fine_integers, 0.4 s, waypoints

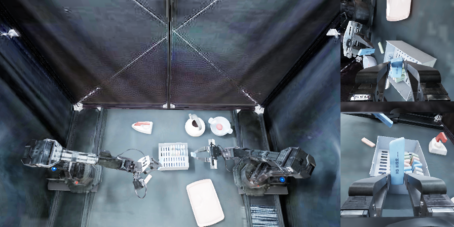R 90 -148 121, 3 92 -38, 99 3 14, 20. L 17 50 158, 5 -78 -62, -25 59 -77, 20. Camera -211 -2 1252, 44 0 -90, 1 -100 1
9031,-14759,12145,-14215,-16080,-11089,2023,1702,4951,15828,3812,-27406,13356,2009

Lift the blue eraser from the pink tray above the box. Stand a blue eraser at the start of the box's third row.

11315,-13949,11550,-14295,-14338,-10004,0,2634,1917,17538,7574,-24441,13490,0
